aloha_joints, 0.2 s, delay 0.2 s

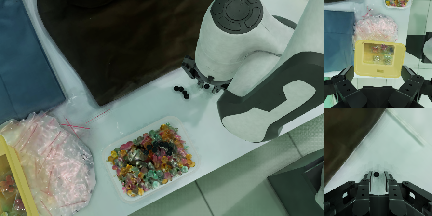R joints 22 10 4 -163 -4 172 37, 316 -147 26, 0 0 -100, -79 -62 0, 22. L joints 1 -41 -1 -154 -1 112 45, 324 308 313, -1 -1 -100, -100 -2 1, 85. Camera 138 66 854, 21 -12 -97, -48 -88 0
[0.018, -0.717, -0.017, -2.692, -0.019, 1.959, 0.780, 1.00, 0.377, 0.166, 0.077, -2.838, -0.078, 3.001, 0.650, 0.26]

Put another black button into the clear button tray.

[0.018, -0.717, -0.017, -2.692, -0.019, 1.959, 0.780, 1.00, 0.380, 0.188, 0.073, -2.824, -0.080, 3.008, 0.644, 0.26]
